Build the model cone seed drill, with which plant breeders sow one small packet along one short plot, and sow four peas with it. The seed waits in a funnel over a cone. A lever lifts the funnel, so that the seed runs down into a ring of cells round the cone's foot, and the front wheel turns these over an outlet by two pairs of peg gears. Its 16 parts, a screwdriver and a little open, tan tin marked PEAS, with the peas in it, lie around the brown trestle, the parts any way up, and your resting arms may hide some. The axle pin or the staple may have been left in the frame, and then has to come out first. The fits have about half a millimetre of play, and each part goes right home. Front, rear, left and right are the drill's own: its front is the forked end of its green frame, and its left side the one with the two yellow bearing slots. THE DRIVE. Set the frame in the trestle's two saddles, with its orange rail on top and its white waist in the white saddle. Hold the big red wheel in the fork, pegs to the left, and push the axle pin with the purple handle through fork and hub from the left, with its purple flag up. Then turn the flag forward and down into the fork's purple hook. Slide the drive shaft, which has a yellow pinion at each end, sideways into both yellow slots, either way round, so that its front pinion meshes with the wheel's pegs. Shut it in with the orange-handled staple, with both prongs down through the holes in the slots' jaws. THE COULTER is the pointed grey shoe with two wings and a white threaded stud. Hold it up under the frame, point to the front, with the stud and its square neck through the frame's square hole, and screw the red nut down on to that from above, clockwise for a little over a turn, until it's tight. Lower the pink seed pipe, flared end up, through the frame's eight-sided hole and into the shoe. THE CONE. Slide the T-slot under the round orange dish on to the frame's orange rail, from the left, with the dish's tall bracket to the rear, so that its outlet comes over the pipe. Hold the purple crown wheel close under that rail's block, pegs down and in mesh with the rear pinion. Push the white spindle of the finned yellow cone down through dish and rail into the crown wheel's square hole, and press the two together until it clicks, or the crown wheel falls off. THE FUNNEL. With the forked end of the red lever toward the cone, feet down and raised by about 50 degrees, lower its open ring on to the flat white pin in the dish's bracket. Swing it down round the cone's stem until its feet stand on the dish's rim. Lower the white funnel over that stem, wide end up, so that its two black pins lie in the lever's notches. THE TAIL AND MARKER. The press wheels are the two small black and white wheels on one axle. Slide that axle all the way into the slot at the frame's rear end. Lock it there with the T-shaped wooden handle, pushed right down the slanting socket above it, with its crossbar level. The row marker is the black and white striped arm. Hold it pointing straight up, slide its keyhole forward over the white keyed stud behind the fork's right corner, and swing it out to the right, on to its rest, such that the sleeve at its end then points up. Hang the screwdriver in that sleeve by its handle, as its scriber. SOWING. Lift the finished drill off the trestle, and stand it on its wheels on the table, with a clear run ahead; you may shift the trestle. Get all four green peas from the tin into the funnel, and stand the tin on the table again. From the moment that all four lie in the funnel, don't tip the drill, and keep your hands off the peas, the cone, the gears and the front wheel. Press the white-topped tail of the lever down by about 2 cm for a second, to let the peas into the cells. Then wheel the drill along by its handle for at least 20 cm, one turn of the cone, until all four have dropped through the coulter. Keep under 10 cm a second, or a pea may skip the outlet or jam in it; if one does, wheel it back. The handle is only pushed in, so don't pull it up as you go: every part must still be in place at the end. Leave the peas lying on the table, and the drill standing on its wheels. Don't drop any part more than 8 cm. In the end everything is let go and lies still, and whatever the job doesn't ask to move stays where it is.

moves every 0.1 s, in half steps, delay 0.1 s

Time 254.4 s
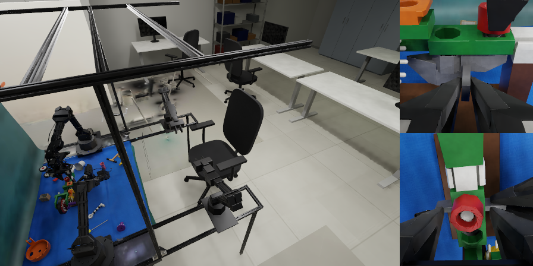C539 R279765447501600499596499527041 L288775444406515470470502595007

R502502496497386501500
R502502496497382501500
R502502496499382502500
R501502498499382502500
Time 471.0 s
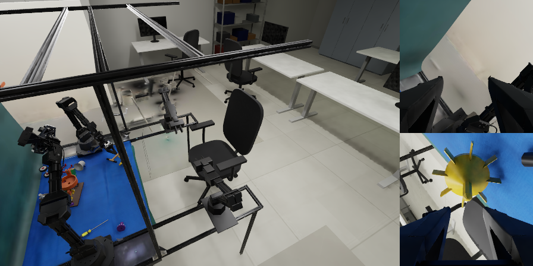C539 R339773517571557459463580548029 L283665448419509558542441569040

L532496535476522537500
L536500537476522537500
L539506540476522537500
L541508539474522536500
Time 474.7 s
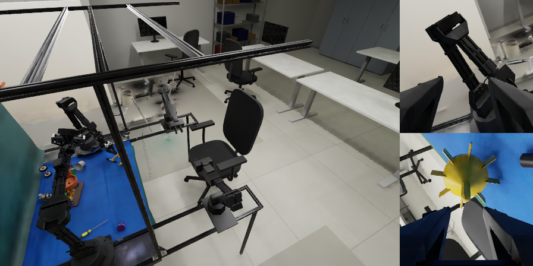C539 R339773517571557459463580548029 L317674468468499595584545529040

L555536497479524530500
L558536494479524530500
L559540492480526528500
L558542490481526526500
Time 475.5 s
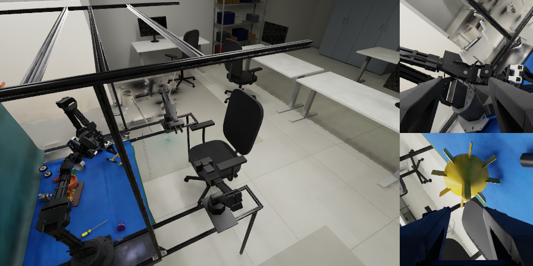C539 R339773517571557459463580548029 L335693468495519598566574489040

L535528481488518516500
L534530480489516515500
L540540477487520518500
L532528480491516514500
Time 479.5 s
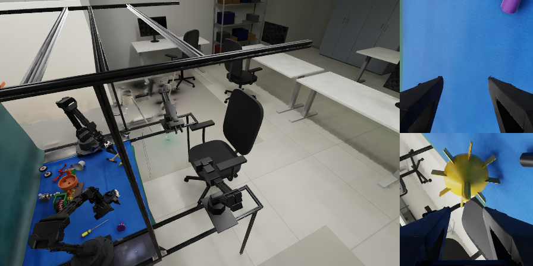C539 R339773517571557459463580548029 L378769399535593515421537451040

L504530453492520507500
L502528459494520508500
L501528461495518506500
L500524467496514505500
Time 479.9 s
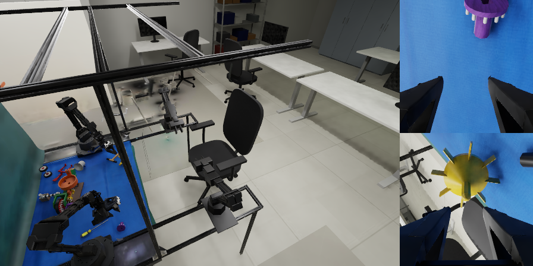C539 R339773517571557459463580548029 L379773392532595508414532461040

L501524474495508502500
L504522482495504502500
L505522485493502501500
L505522485494500499500
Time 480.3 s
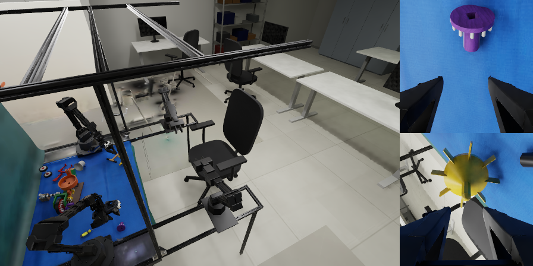C539 R339773517571557459463580548029 L379776389530595506412530464040

L505522485494500499500
L505522485492500498500
L503518488494500499500
L502512490
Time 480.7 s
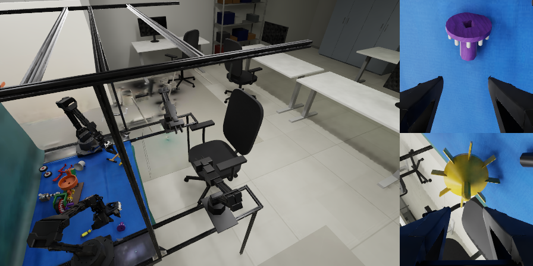C539 R339773517571557459463580548029 L379778388530595504411530464040

L502508492
L502508490
L502508490
L503508493
L503506495
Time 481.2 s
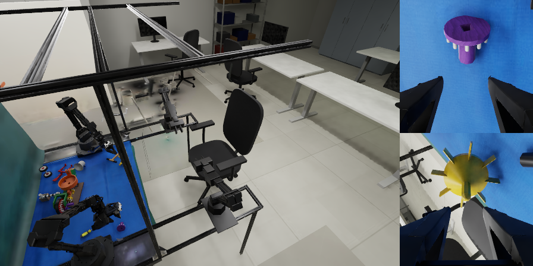C539 R339773517571557459463580548029 L380779387530595503411529464040

L502504496
hold
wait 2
L502510505502498501500
L506522510505500503500
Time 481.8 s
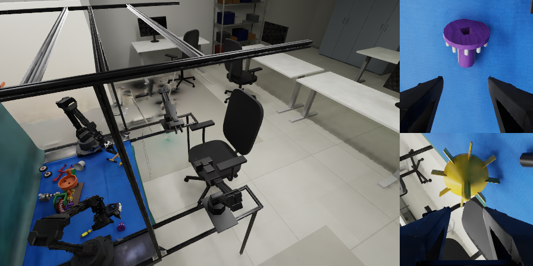C539 R339773517571557459463580548029 L380780387531595502412529464040

L511532505
L512536499500500500500
L509526495
L505522498
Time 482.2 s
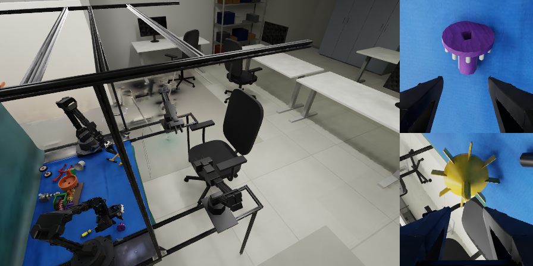C539 R339773517571557459463580548029 L382786388530595503412529463040

L507520499
L505516498
L505514498
L506514496
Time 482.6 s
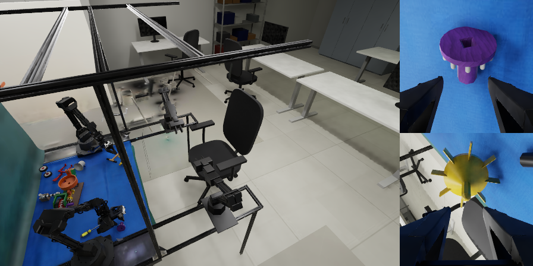C539 R339773517571557459463580548029 L383788388530595503412529463040

L506516496
L504512497
L503512495498502499500
L503512493
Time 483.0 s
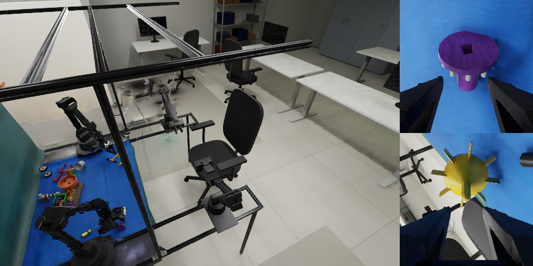C539 R339773517571557459463580548029 L384791387530595503412529463040

L503508493
L502504496
hold
hold
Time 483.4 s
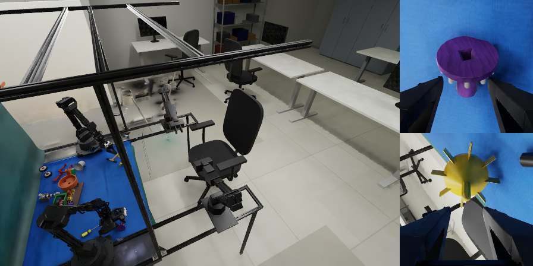C539 R339773517571557459463580548029 L384792387531595503412529463040

L499500497497500501460
L499500497497500501460
L501500498500500500475
L500500500500500500483
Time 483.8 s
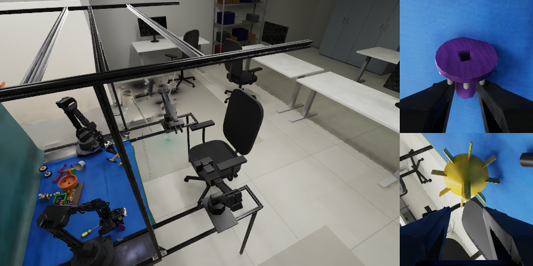C539 R339773517571557459463580548029 L384792387530595502412529463018

L500500500500500500483
L500500500500500500483
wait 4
R514504489499500497511 L502490492495500497490
R528508478498500495511 L505480485490500498490
R534518474497500496507 L502468496498498499490
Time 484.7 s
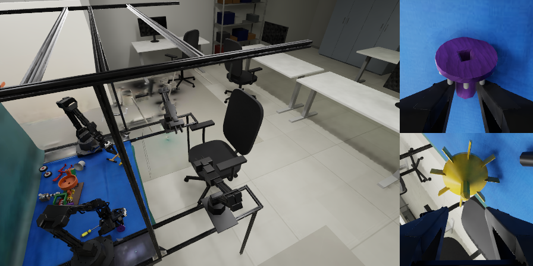C539 R340774517572557460463580547039 L384791384531595498412528462018

R533518476 L498464514506500501490
R526518481500500500500 L496466522511500501490
R518510486 L497478521508500502490
R515508487 L499488517506498501490
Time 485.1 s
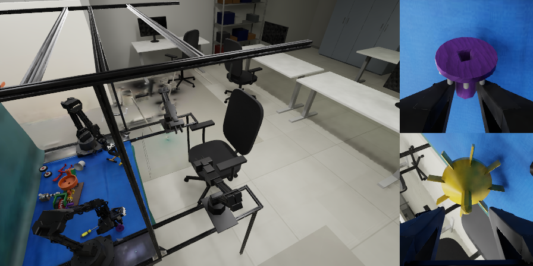C539 R344777515572557460462580546040 L384787385531595500412528463018

R515508487 L499490515
R516508485500502500500 L499492515
R516510485 L500492513
R513506486 L500492513
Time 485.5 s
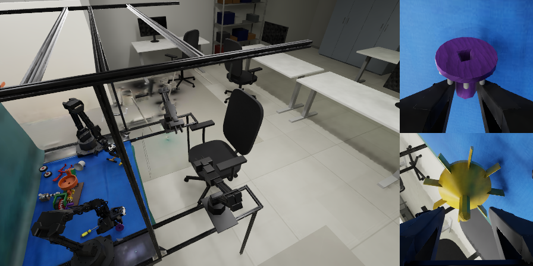C539 R346779514572557460462580546040 L384787385531595500412528463018

R510506487 L499494511
R512506488 L499496506
R508504488 L500498504
R507500490
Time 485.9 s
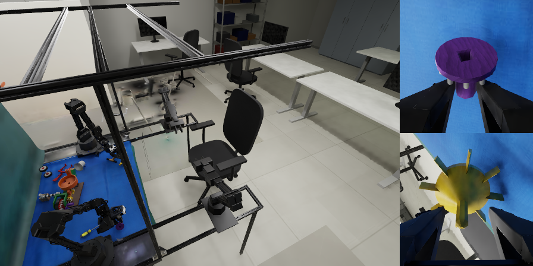C539 R347781513572557460461580546040 L384786386531595502412529463018

R507498490
R504498491
R504498491
R504496491
R501500494
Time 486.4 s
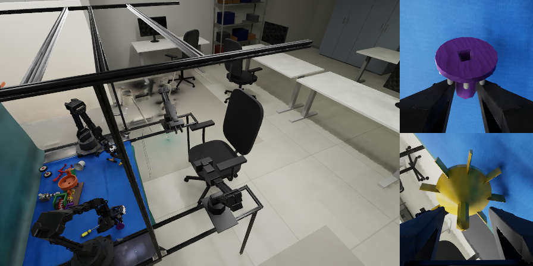C539 R348781513572557460462580546040 L384786386531595502412529463018

R502500496
hold
hold
hold
